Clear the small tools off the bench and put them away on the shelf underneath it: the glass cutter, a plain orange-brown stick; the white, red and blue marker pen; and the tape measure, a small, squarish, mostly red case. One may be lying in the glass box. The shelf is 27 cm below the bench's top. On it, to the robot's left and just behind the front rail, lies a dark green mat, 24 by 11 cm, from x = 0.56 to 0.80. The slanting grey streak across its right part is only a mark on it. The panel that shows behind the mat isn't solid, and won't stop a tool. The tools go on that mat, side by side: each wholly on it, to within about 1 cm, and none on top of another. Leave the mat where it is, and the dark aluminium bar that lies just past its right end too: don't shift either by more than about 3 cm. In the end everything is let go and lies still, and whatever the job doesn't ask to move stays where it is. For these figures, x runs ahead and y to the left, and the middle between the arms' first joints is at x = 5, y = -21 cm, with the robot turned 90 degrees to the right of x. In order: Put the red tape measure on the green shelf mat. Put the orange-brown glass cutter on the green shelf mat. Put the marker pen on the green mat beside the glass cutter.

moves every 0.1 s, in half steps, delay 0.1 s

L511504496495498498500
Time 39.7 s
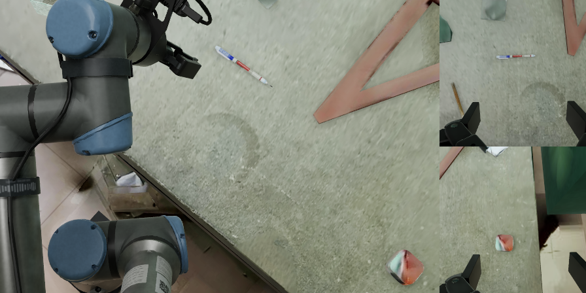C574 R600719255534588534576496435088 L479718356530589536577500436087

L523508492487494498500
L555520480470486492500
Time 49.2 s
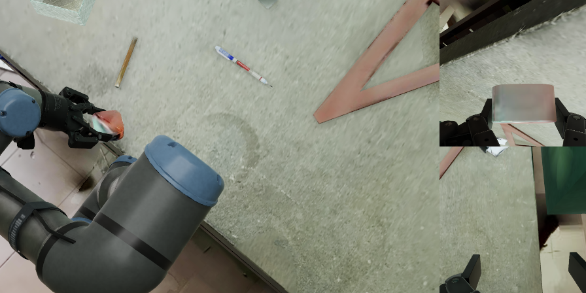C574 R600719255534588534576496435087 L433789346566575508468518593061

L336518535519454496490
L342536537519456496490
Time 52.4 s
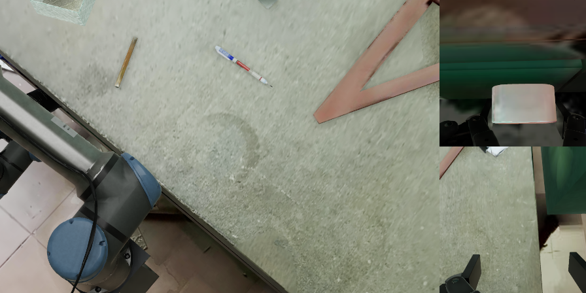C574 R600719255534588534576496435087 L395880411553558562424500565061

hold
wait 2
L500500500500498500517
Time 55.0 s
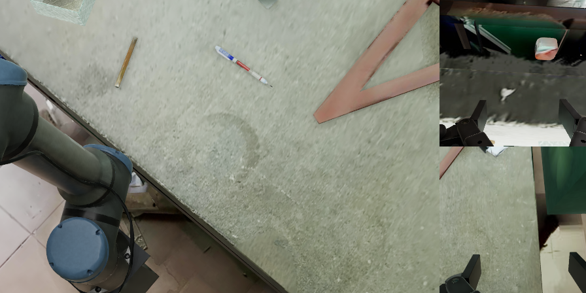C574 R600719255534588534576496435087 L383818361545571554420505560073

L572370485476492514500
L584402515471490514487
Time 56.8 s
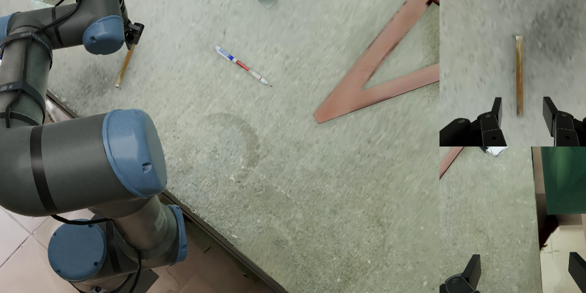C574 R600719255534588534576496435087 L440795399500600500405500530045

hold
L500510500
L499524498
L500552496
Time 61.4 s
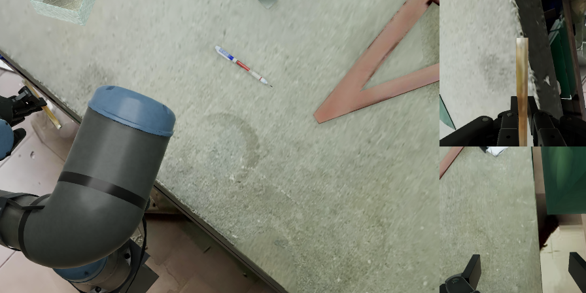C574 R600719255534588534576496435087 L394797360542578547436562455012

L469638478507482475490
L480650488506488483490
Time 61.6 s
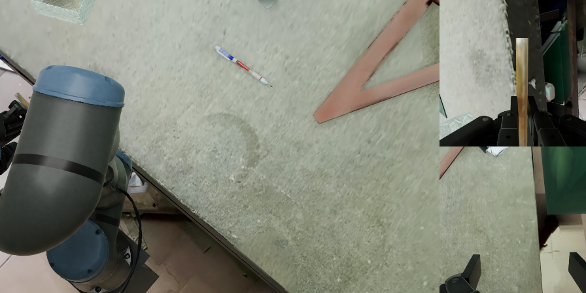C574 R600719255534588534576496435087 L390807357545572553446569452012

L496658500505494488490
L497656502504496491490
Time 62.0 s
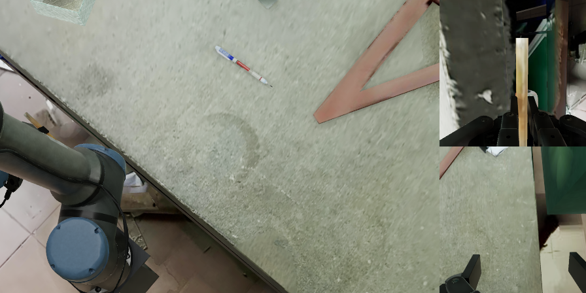C574 R600719255534588534576496435087 L388835357548567557453574452012

L505654513504496491490
L512650521504498491490
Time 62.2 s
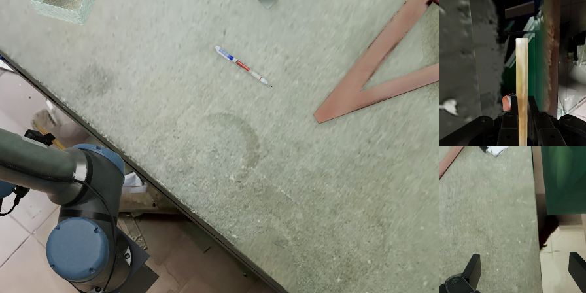C574 R600719255534588534576496435087 L387850357549565558456576452012

L533624541503498494490
L548600556
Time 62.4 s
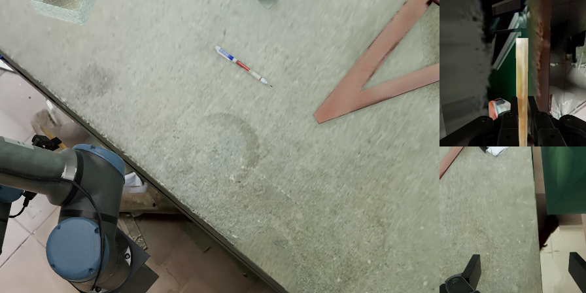C574 R600719255534588534576496435087 L388863359550563559458577452012

L565564574
L569546581501500497490
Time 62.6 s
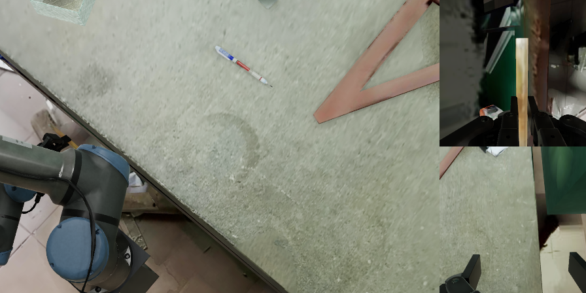C574 R600719255534588534576496435087 L393871365550563560459578453012

L574526587
L577520587
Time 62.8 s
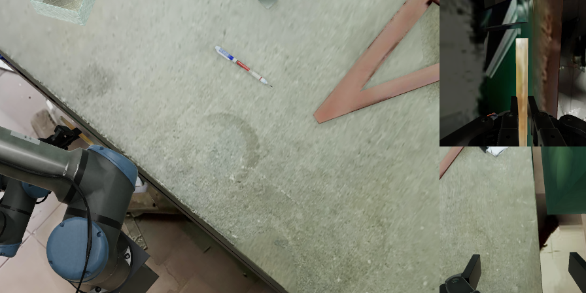C574 R600719255534588534576496435087 L399875372550562560459578453012

L570514580
L565514571
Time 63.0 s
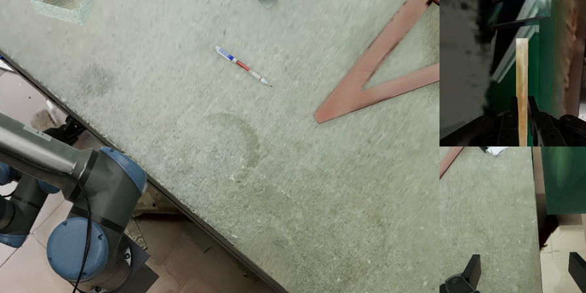C574 R600719255534588534576496435087 L405877380551562560459578453012

L543516547
L528516530
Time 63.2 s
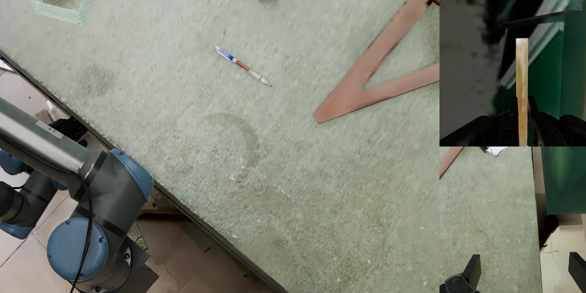C574 R600719255534588534576496435087 L411878386551562560459578453012

L511516512
L507514505
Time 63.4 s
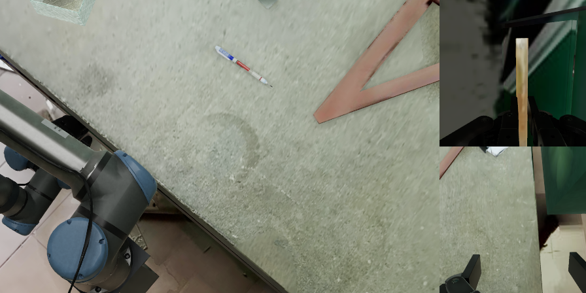C574 R600719255534588534576496435087 L413879388551562560460578453012

L504508500
L503504501
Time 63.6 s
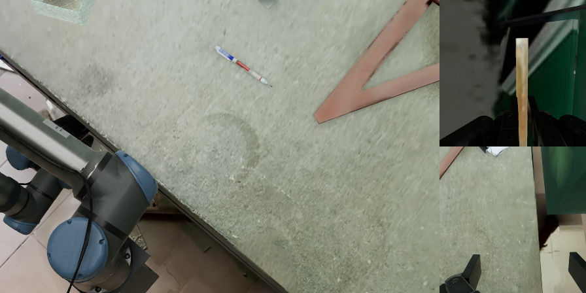C574 R600719255534588534576496435087 L413880389551562560460578453012

hold
hold
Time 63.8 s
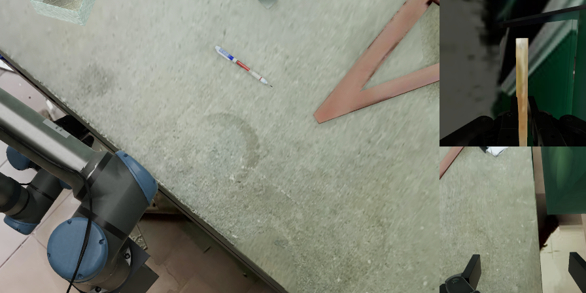C574 R600719255534588534576496435087 L413881389551562560460578453012

hold
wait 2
L501498497499500498514
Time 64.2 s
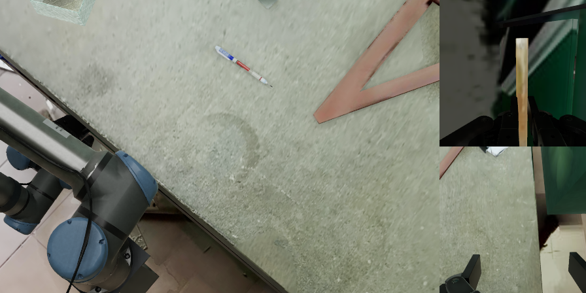C574 R600719255534588534576496435087 L413881389551562560460579453012

L497496495500500500506
L493492492500500500511
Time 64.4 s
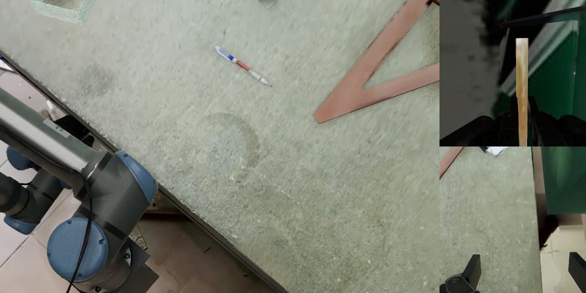C574 R600719255534588534576496435087 L413881389551562560460579453015

L492490493501498502505
L489490488500498500509
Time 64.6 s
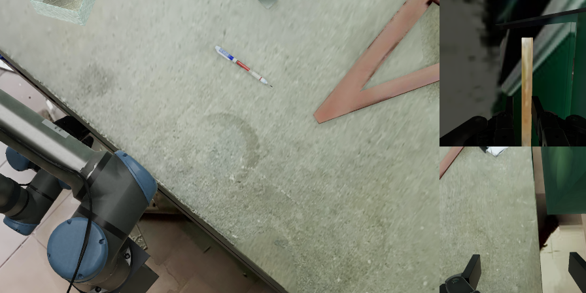C574 R600719255534588534576496435087 L413880388551562560460579453021

L487488485500500500508
L469486465500500500510
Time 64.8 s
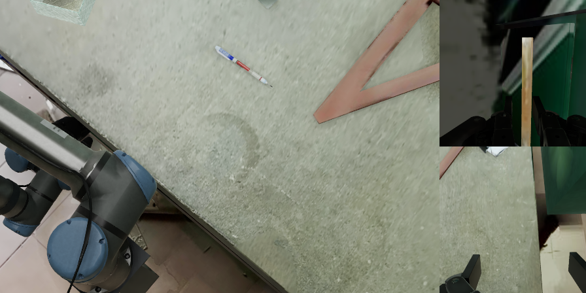C574 R600719255534588534576496435087 L412879387551562560460579453026

L454484450
L432482424
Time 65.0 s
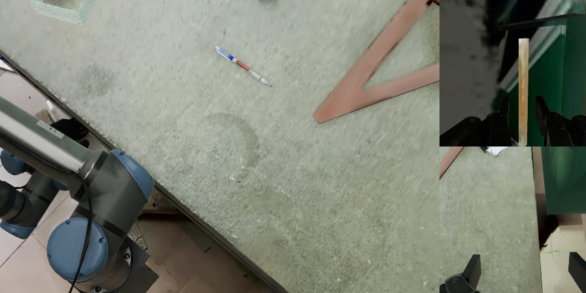C574 R600719255534588534576496435087 L410878384551562560461579453031

L423480413
L417470402
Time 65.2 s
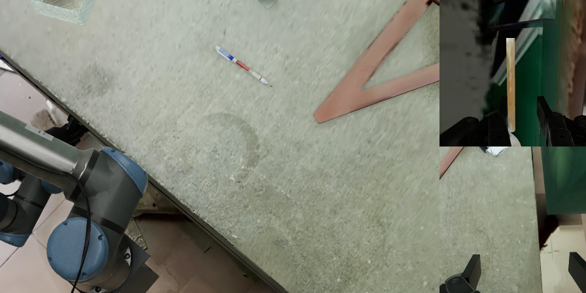C574 R600719255534588534576496435087 L404877377551562560461579453033

L417466402
L432432417499500503500
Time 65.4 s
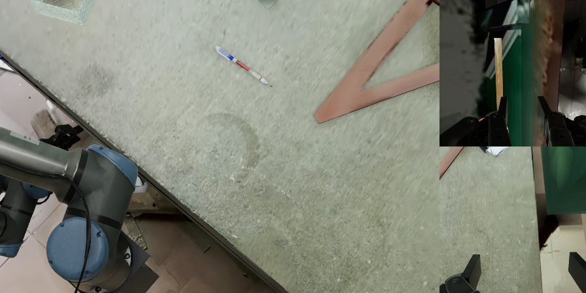C574 R600719255534588534576496435087 L396874368551562560461579453033

L448404433497500504500
L477362460
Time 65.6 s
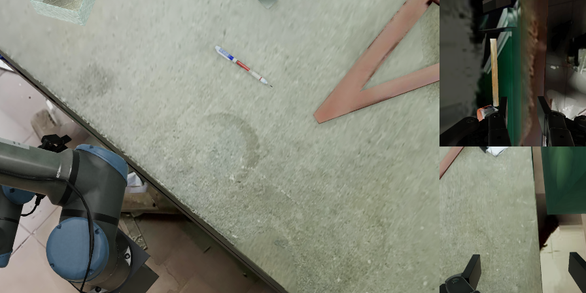C574 R600719255534588534576496435087 L390868361551562560460579452033

L490348474496500505500
L504336486496500505500
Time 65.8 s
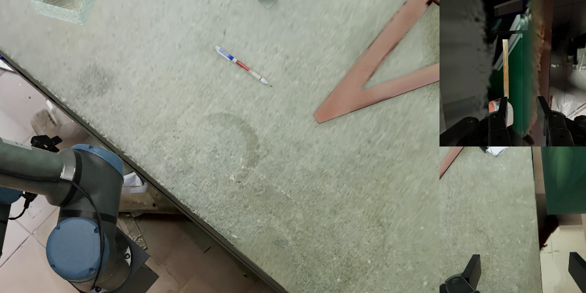C574 R600719255534588534576496435087 L388856357550563560460578452033

L505336488494500506500
L508334491495500503505
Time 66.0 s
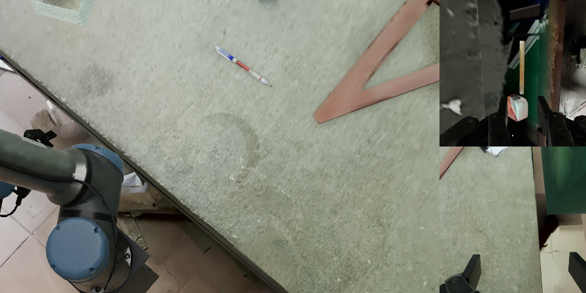C574 R600719255534588534576496435087 L389841356549564559459576451033

L509334492496500505505
L524340498492500507506
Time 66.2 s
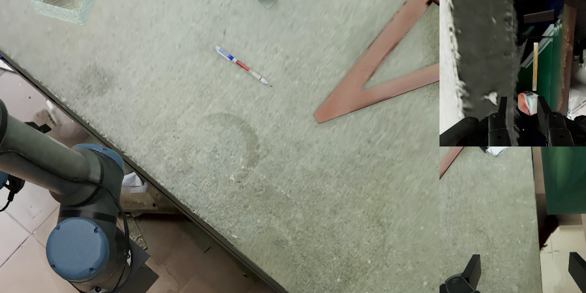C574 R600719255534588534576496435087 L390826355549566558458575449035

L536344503490500510500
L572370517483500514500
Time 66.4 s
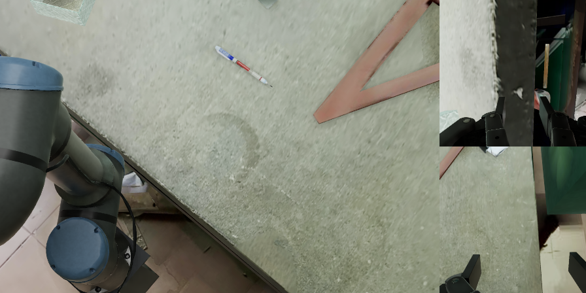C574 R600719255534588534576496435087 L392812355547568556457573448038

L595394527479500519500
L630438539473500522500
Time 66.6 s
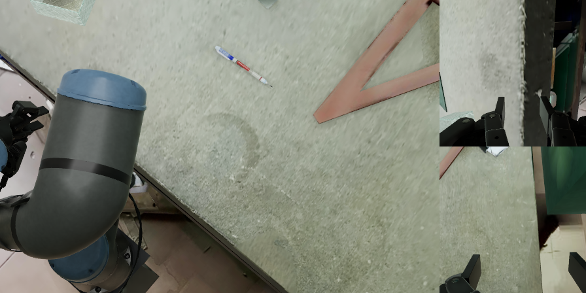C574 R600719255534588534576496435087 L398800357544573552454568444039

L645464545472500523500
L649490549472498523505
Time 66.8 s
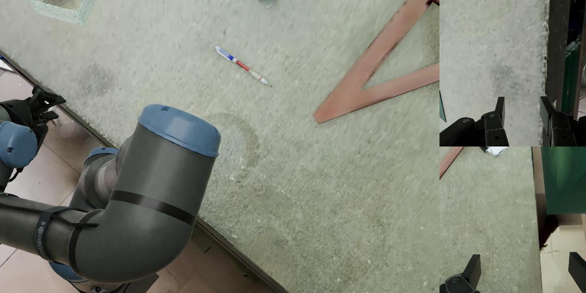C574 R600719255534588534576496435087 L410794360539580546449560438039

L648498550473498522505
L645504549475498521506
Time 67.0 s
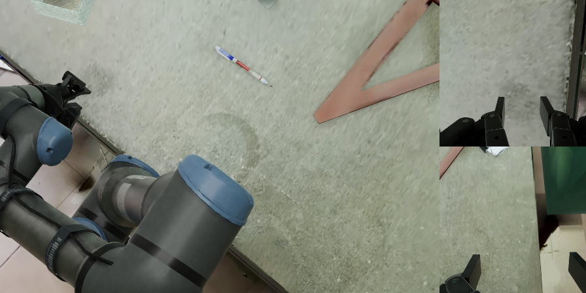C574 R600719255534588534576496435087 L424793365532586538445550433041

L647504548477500520500
L649500552477500520500
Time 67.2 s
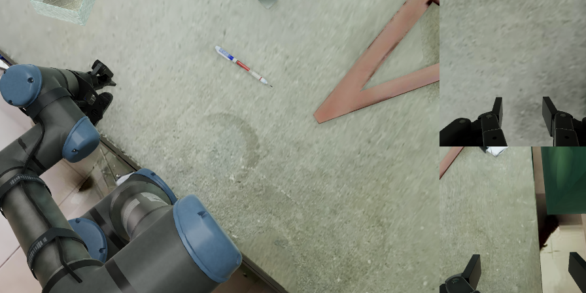C574 R600719255534588534576496435087 L437794369527591531443541429044

L651500552479498519500
L653500556479498516500
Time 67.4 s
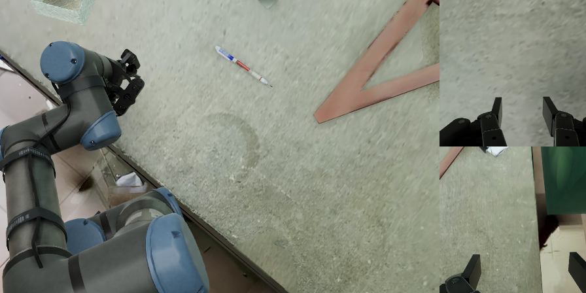C574 R600719255534588534576496435087 L450794374521595525440532427045

L655502555481498515500
L655502555481500515500
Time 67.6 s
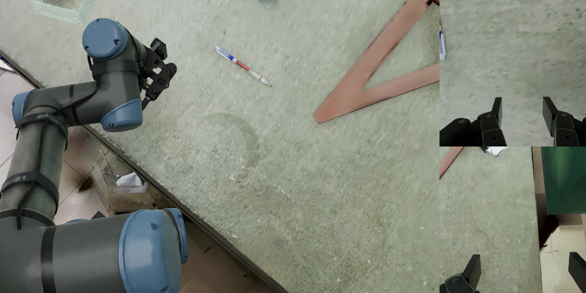C574 R600719255534588534576496435087 L464794379516597519440524424045

L654502553482500517500
L651502552483500514500
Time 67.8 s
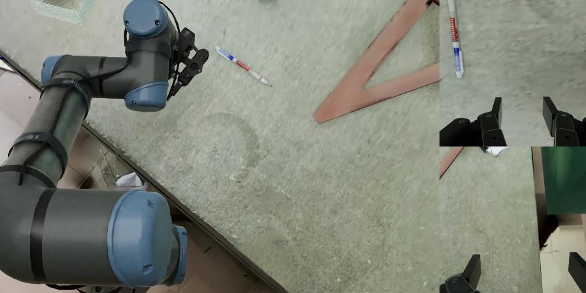C574 R600719255534588534576496435087 L478794384511599513439517423045

L651500552483498514500
L634502546486498512500
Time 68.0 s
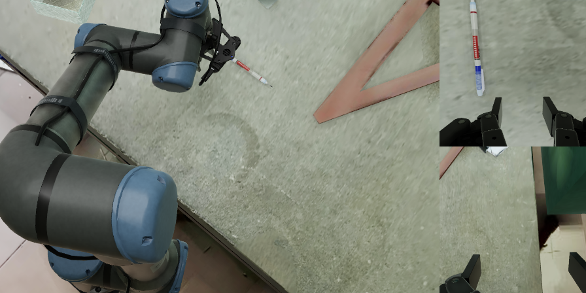C574 R600719255534588534576496435087 L492794389507600507438510422045

L618500542488498511500
L577502526492500507500
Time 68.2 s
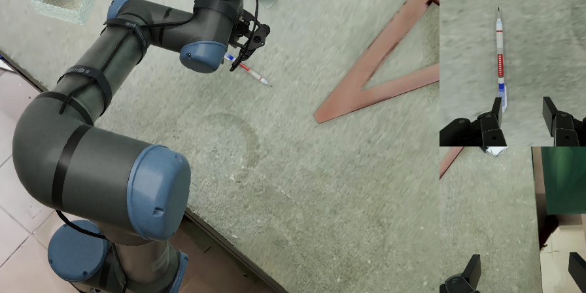C574 R600719255534588534576496435087 L504794393502600503438504421045

L552500519494500506500
L520502507
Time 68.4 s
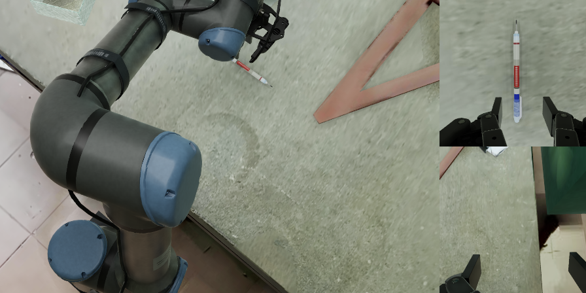C574 R600719255534588534576496435087 L511794395500600500438500421045

L510500506
hold
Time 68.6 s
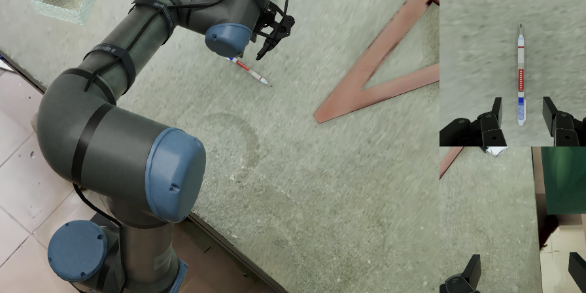C574 R600719255534588534576496435087 L513795396499600499438499421045

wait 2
L498512501
L497524499
